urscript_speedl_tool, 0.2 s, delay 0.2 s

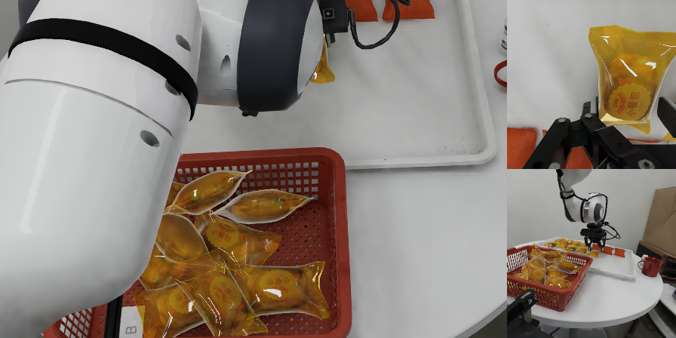R -15 817 925, 9 97 21, -100 8 5, 64. Camera 855, -9 76 64, 99 12 0

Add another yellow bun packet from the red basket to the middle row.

speedl(in_tool([0.135, 0.011, -0.162, 0.04, 0.20, 1.12]), a=5)
rq_move(37)
